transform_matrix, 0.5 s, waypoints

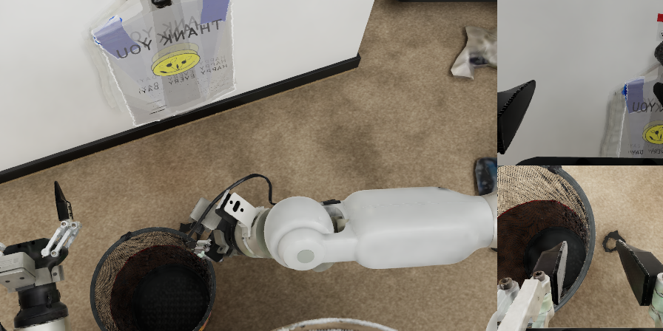R 360 36 322, 36 47 -80, 69 -71 -10, 45. L 438 253 543, 97 -8 23, -9 -99 5, 100. Camera 105 15 1215, 37 -12 -92, -30 -95 0
right matrix: 0.623 0.693 0.363 0.360 0.520 -0.714 0.469 0.036 0.584 -0.103 -0.805 0.322; gripper: 0.045
left matrix: -0.230 -0.091 0.969 0.438 0.069 -0.995 -0.078 0.253 0.971 0.049 0.235 0.543; gripper: 0.100

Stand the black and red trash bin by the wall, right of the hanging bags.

right matrix: 0.626 0.698 0.348 0.371 0.531 -0.708 0.466 0.052 0.571 -0.106 -0.814 0.289
left matrix: -0.231 -0.087 0.969 0.438 0.070 -0.995 -0.073 0.255 0.970 0.051 0.236 0.544
